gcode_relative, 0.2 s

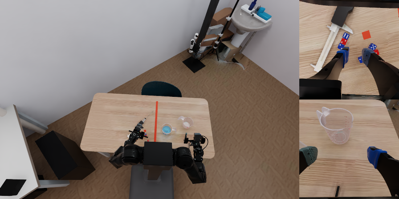R 238 -304 101, 87 3 -49, 3 -100 1, 95. L 244 139 54, 45 -11 -89, -28 -96 -2, 27. Camera -121 39 1347, 47 2 -88, 5 -100 0

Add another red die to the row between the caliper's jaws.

T1 G91 G1 X0.0 Y0.0 Z0.0 A0.0 B0.0 C0.0 S95.0
T2 G91 G1 X-6.0 Y-14.5 Z0.8 A0.2 B-0.2 C8.2 S28.2
